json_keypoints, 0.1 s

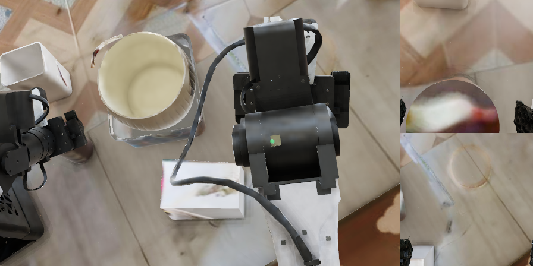R 382 -193 289, 54 -4 -84, -3 -100 3, 93. L 373 264 103, 44 16 -88, 35 -94 0, 93. Camera 146 -198 861, 28 21 -93, 6 -98 -20
{"right": {"points": [316.5, -188.3, 389.7, 383.5, -136.8, 287.5, 379.6, -249.7, 290.5]}, "left": {"points": [320.4, 244.4, 208.6, 393.1, 210.6, 102.8, 353.2, 316.8, 102.3]}}

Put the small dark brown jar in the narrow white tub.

{"right": {"points": [307.5, -191.6, 395.5, 375.0, -135.9, 295.6, 374.9, -249.9, 297.0]}, "left": {"points": [321.1, 244.4, 213.6, 391.7, 211.1, 106.1, 349.7, 317.1, 106.2]}}
